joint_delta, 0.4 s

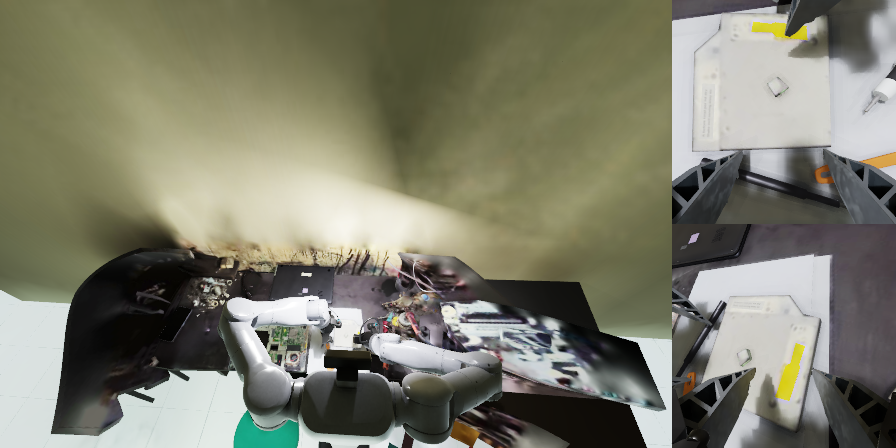R joints -51 -34 0 -116 100 5 -36, 326 -55 39, 43 41 -80, 18 -91 -37, 47. L joints 13 -50 27 -99 -42 36 -26, 334 71 32, -1 -26 -96, -100 3 0, 66. Camera -126 6 1315, 67 4 -74, 5 -100 -2

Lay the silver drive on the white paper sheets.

R555596549369583550446499 L395576488400492551430501
